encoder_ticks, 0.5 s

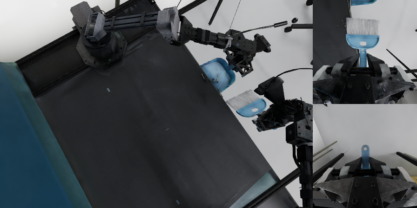R joints 51 68 -57 5 73 -41, -482 -84 -49, -12 -1 -99, 0 100 -1, 22. L joints -50 26 -9 -1 70 -46, -370 158 111, -5 -2 -100, -100 6 5, 24. Camera 11 9 792, -10 -15 -98, -85 53 0
2626,2825,1398,2107,2881,1583,22,1481,2340,1949,2035,2841,1528,24

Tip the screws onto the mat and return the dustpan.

2613,2819,1397,2108,2888,1588,0,1449,2409,1863,2043,2862,1437,0
